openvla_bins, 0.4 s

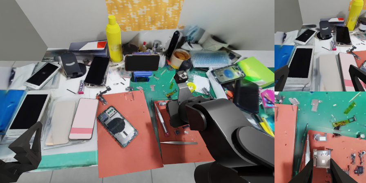R 117 57 395, -18 6 98, 96 -19 18, 26. L -268 80 251, -10 -62 78, 99 -3 11, 99. Camera 422, 7 -52 -85

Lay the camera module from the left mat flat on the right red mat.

138 142 140 127 127 126 53 128 128 128 128 128 128 253
